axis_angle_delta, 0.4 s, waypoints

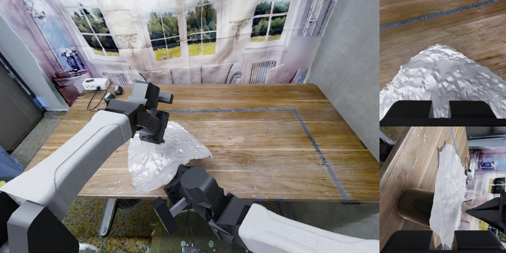R 328 54 162, 66 59 -46, 35 29 89, 2. L 418 135 175, 56 -16 -82, -27 -96 0, 0. Camera 41 21 657, 68 2 -73, 1 -100 -2

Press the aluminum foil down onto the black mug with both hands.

right position: 0.0 -0.1 -1.2; rotation: 0.04 0.39 -0.92 0.2; gripper: 0.0
left position: -0.2 0.1 -3.0; rotation: 0.10 0.99 -0.09 0.5
